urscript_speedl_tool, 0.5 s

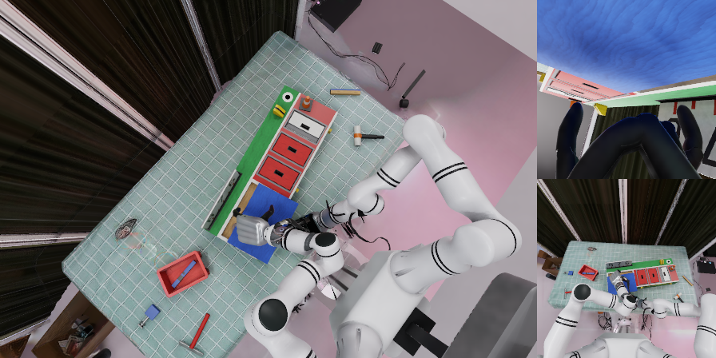R 33 1029 -12, -100 0 -3, 0 100 0, 38, tips -23 90 124, -43 119 151, -31 77 82, -45 76 74, -65 69 67. L -49 983 56, 8 60 80, -98 21 -6, 94, tips 27 74 137, 41 157 146, 39 79 96, 49 70 65, 58 73 48. Camera 1123, -1 99 15, 100 1 0

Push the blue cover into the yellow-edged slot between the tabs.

speedl(in_tool([0.000, -0.001, 0.020, 0.00, 0.00, 0.00]), a=5) # right
rq_move(255) # right
set_thumb([0.005, 0.006, -0.012]) # right
set_index([0.003, -0.026, -0.009]) # right
set_middle([0.000, 0.000, 0.000]) # right
set_ring([0.000, 0.000, 0.000]) # right
set_little([0.000, 0.000, 0.000]) # right
speedl(in_tool([0.000, 0.000, 0.000, 0.00, 0.00, 0.00]), a=5) # left
rq_move(1) # left
set_thumb([0.000, 0.000, 0.000]) # left
set_index([0.000, 0.000, 0.000]) # left
set_middle([0.000, 0.000, 0.000]) # left
set_ring([0.000, 0.000, 0.000]) # left
set_little([0.000, 0.000, 0.000]) # left
